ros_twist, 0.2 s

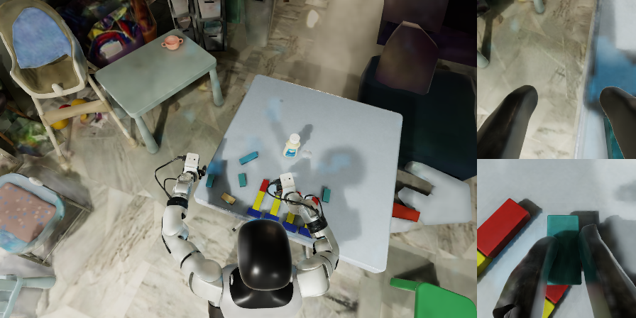R 359 -131 33, 71 15 -69, 22 -98 2, 26. L 453 209 58, 74 -17 -65, -23 -97 -1, 47. Camera -37 54 1019, 47 -1 -88, -3 -100 0

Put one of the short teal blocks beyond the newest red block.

right_twist: {linear: {x: 0.007, y: -0.056, z: 0.060}, angular: {x: -0.01, y: 0.04, z: -0.38}}
right_gripper: {position: 0.000}
left_twist: {linear: {x: 0.000, y: 0.000, z: 0.000}, angular: {x: 0.00, y: 0.00, z: 0.00}}
left_gripper: {position: 0.048}
